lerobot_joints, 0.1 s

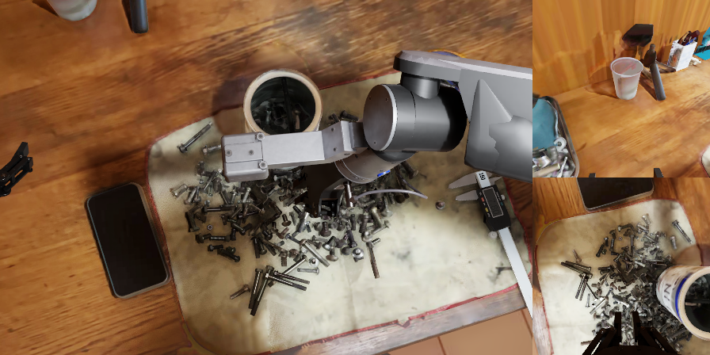R joints 96 42 -105 -109 58 53 33, 366 -37 137, 4 32 -95, 100 -6 2, 12. L joints 8 19 -21 -116 1 54 -42, 466 331 127, 79 -21 -58, -25 -97 1, 70. Camera 115 37 1056, 29 -3 -96, -12 -99 0
{"right_j1.pos": 95.6, "right_j2.pos": 42.0, "right_j3.pos": -104.7, "right_j4.pos": -108.9, "right_j5.pos": 57.9, "right_j6.pos": 52.5, "right_j7.pos": 32.8, "right_grip.pos": 17, "left_j1.pos": 7.7, "left_j2.pos": 18.9, "left_j3.pos": -21.4, "left_j4.pos": -116.3, "left_j5.pos": 1.3, "left_j6.pos": 53.7, "left_j7.pos": -41.8, "left_grip.pos": 100}

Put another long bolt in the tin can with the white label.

{"right_j1.pos": 89.0, "right_j2.pos": 48.8, "right_j3.pos": -101.7, "right_j4.pos": -116.8, "right_j5.pos": 63.2, "right_j6.pos": 53.3, "right_j7.pos": 22.2, "right_grip.pos": 15, "left_j1.pos": 7.7, "left_j2.pos": 18.9, "left_j3.pos": -21.4, "left_j4.pos": -116.3, "left_j5.pos": 1.3, "left_j6.pos": 53.7, "left_j7.pos": -41.8, "left_grip.pos": 100}
